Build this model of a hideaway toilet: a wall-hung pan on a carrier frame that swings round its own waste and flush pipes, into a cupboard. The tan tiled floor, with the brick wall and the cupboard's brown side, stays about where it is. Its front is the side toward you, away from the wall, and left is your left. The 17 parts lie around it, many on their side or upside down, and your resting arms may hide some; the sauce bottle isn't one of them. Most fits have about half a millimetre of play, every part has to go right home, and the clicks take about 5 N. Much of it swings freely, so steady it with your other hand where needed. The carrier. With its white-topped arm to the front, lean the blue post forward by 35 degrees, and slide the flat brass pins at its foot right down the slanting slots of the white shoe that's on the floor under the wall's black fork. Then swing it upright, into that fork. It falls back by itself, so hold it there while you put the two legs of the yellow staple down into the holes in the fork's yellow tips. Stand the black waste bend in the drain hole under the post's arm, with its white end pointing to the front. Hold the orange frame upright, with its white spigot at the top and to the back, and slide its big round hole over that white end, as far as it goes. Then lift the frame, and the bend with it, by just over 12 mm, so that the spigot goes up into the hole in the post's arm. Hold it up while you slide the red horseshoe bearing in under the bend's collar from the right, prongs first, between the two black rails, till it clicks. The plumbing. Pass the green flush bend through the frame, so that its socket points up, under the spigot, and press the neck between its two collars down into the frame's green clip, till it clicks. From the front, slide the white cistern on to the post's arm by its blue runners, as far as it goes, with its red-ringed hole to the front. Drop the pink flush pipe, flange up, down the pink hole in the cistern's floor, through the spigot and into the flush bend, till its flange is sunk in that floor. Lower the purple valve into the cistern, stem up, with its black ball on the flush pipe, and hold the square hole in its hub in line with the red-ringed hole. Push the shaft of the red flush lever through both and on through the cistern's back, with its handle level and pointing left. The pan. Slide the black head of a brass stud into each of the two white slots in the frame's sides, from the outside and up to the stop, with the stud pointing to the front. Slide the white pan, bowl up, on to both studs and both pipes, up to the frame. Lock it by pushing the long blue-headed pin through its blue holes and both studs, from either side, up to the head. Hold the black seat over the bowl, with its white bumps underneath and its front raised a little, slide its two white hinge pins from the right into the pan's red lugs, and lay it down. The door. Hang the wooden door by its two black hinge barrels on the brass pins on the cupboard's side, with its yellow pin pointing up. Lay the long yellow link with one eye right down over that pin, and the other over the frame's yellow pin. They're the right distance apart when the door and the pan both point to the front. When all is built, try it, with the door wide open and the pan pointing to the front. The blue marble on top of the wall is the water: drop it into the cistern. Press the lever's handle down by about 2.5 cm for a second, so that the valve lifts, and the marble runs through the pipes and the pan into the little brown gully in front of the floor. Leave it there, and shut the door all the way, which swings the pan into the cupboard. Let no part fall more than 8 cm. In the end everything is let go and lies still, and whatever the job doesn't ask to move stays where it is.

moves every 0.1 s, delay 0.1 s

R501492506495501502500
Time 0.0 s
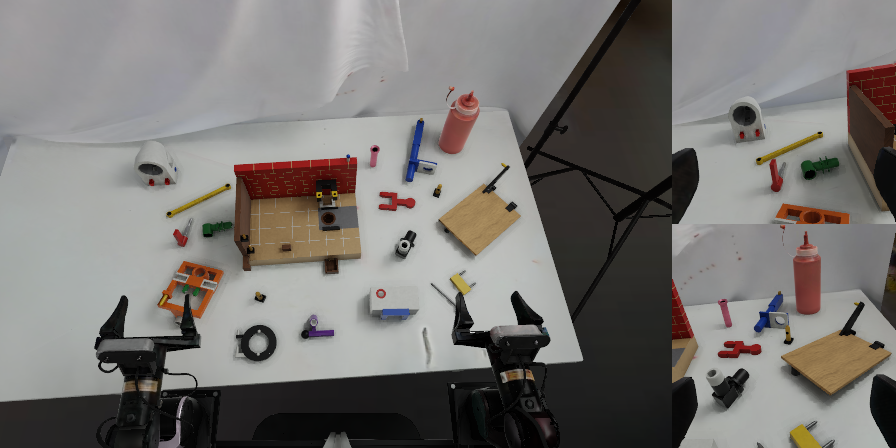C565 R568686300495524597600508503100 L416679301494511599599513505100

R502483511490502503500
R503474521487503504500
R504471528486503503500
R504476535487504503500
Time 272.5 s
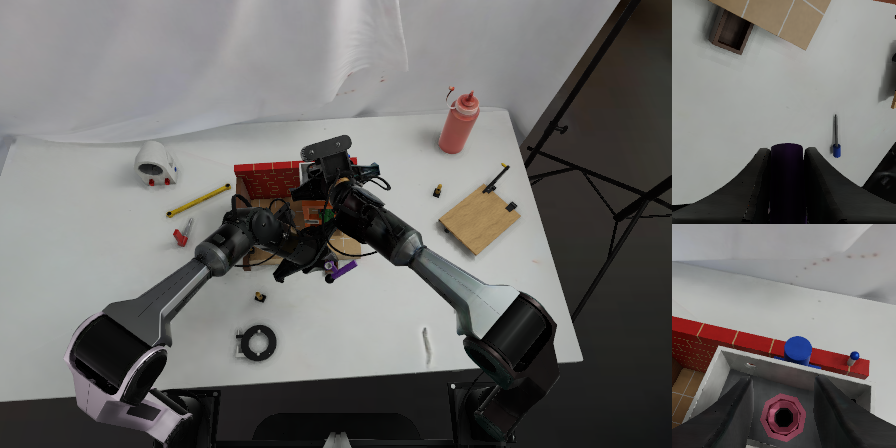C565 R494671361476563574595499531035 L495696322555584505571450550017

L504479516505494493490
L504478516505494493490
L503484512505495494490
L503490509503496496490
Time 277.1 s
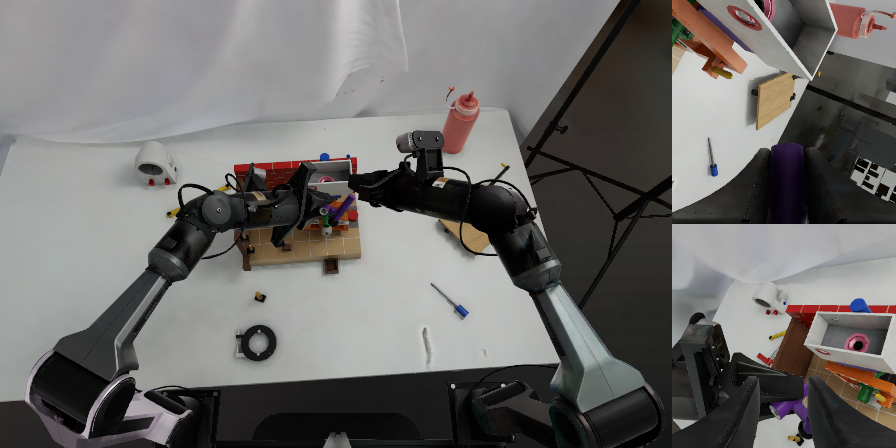C565 R507643337427548549567560542028 L494664339571558539537421549017

L499481506502497495490
L499483505502497496490
L499484505502497496490
L499484505502498496490
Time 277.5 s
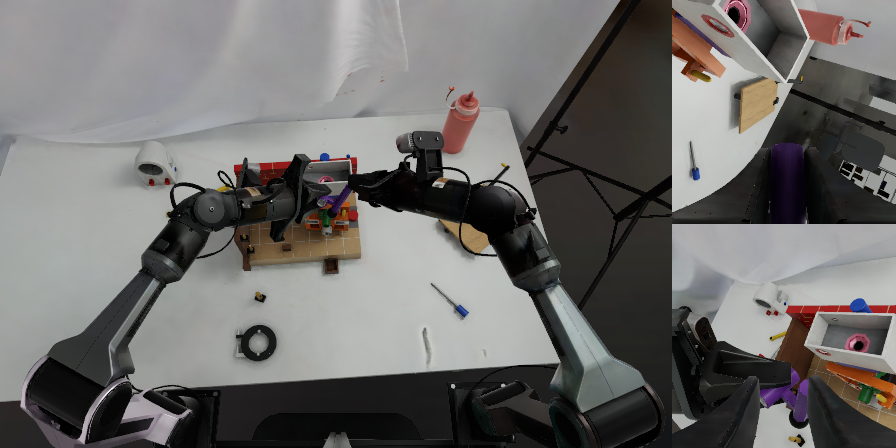C565 R507643337427547549567561542028 L493659340572554543533419548017

L498484505503498496490
L498484505503498496490
L499484504503498497490
L500487503503498498490
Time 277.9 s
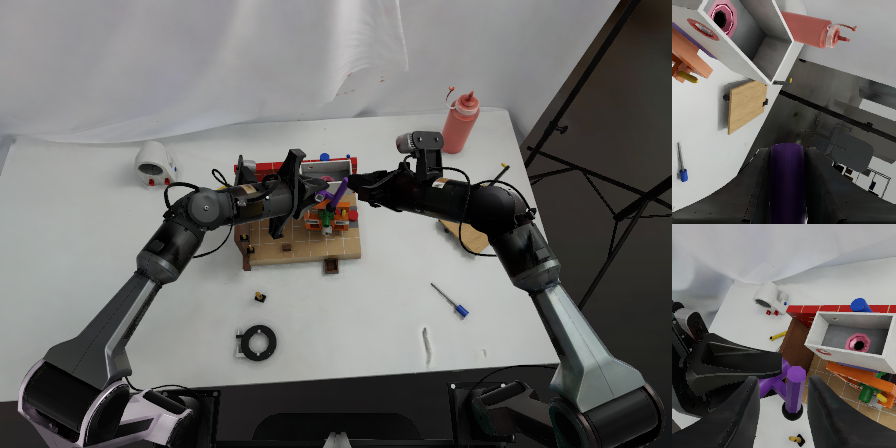C565 R507643337427547549567561542028 L493656341573551545529417548017

L500490503
L500493502
L500494502
L501494502
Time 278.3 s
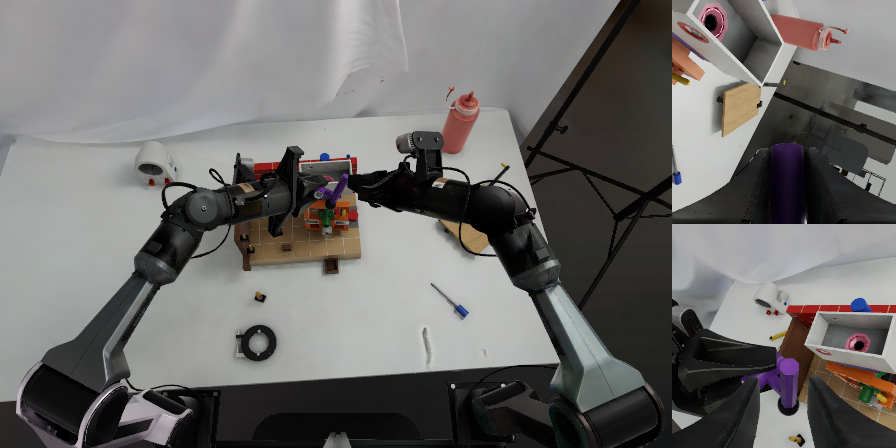C565 R507643337427547549567561542028 L492655342573550547528416547017

L501495501
L501496501
L500497501
L500498501
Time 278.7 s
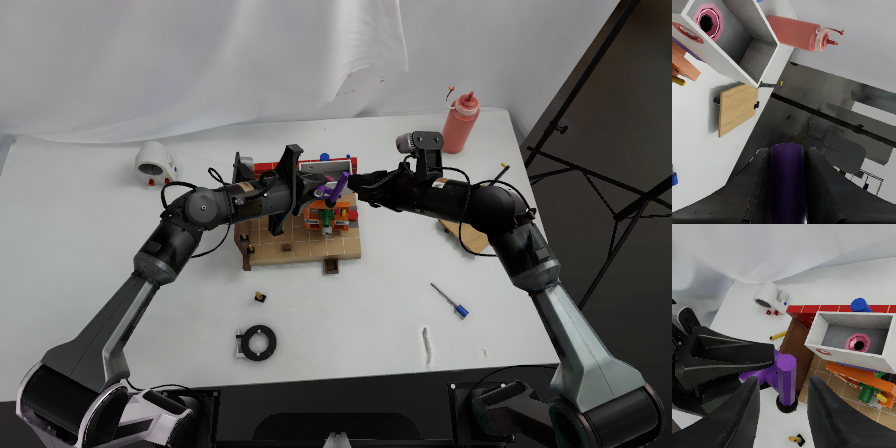C565 R507643337427547549567561542028 L492653342573549548526415546017

hold
hold
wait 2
R496503504
R492505507501499500500
